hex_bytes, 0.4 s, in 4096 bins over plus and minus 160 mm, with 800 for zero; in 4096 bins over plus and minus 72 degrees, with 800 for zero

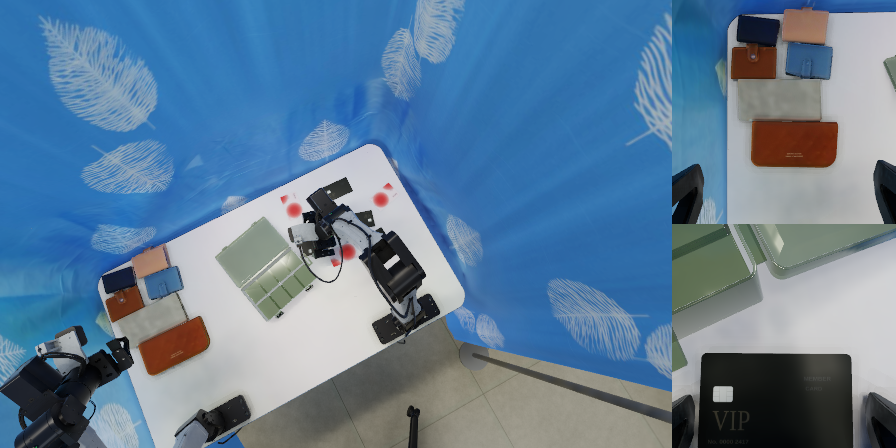R -92 1178 221, -47 87 -14, -29 -1 96, 98. L -518 871 -87, -22 88 42, 88 0 47, 98. Camera 1192, -1 97 23, 100 1 0

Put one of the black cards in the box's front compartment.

8048008027F97FF7EE0BC800800800800800800000
